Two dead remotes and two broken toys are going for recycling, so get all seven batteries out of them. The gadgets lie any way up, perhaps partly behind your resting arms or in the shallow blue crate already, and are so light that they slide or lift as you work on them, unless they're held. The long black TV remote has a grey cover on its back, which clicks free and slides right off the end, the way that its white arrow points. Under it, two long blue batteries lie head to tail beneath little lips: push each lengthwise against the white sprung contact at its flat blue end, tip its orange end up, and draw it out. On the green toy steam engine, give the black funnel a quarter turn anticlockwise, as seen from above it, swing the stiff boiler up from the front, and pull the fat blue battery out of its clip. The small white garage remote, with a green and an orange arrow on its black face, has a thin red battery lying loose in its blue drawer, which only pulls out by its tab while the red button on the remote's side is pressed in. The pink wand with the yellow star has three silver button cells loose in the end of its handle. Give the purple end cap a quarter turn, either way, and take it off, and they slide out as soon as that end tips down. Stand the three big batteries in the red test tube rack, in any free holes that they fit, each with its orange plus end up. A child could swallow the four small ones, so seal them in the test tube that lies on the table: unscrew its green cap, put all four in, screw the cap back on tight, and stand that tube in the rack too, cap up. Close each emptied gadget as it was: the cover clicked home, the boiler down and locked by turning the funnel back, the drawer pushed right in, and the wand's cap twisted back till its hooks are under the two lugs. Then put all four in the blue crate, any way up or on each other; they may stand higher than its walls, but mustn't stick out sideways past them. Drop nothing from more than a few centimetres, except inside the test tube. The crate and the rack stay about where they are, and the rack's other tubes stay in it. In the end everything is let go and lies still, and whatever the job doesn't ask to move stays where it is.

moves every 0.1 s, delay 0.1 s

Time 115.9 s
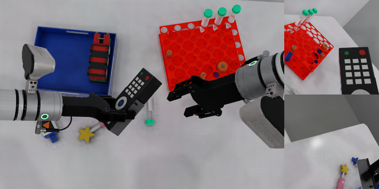C574 R519668292434575496433444549043e578566262 L490689300582555515552438441051e417598262

L458521544503480521490
L457522543502480521490
L457522541501480521490
L457524537501480523490
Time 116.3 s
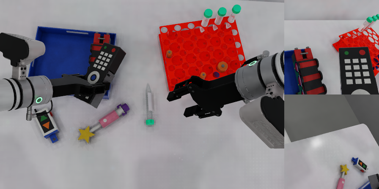C574 R519668292434575496433444548043e578566262 L473699317555575537582460460051e417591262

L458527535501480524490e510506507
L462530526501482523490e511518508
L466531520501485523490
L476525510501490517490
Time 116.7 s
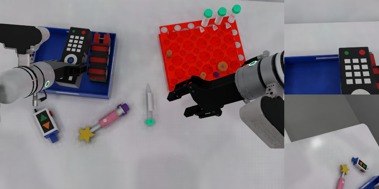C574 R519668292434575496433444549043e578566262 L456710329516586548598491485051e422594265

L489516505501494511490
L496508501500498505490
L497503500
L499499502
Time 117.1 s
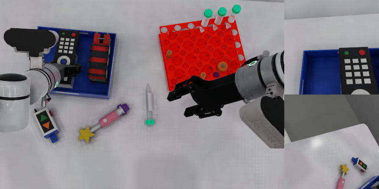C574 R519668292434575496433444549043e578566262 L454715330506587549599499490051e426599267

L499499502
L499499501
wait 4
L499503501
L500507501
L500517499
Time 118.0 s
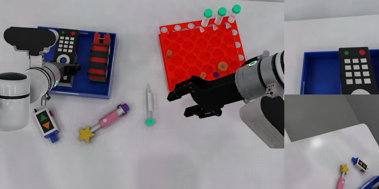C574 R519668292434575496433444549043e578566262 L453715331505587549599500489051e427601267

L501522498
L502519497
L503515498
L502514499
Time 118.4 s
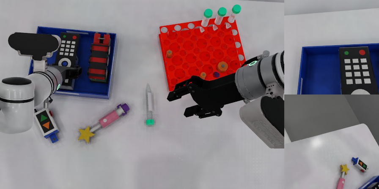C574 R519668292434575496433444548043e578566262 L453722331505587549599501489051e428606267

L501513499
L501511498
L501509498
L501507499
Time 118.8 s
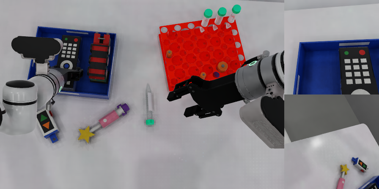C574 R519668292434575496433444548043e578566262 L453726331505587549599500489051e429610266

L502507499
L501508499
L501508498
L501505498500500500514
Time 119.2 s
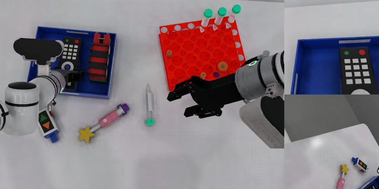C574 R519668292434575496433444548043e578566262 L453728331505587549599500489051e429612266

L500502498500500500510
L500501499500500500508
L500502499
hold
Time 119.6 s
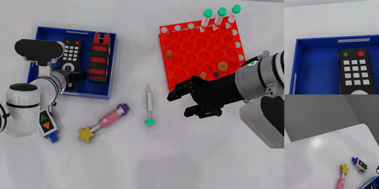C574 R519668292434575496433444548043e578566262 L454729331505587550599501489059e429613266

L500501498
hold
hold
hold
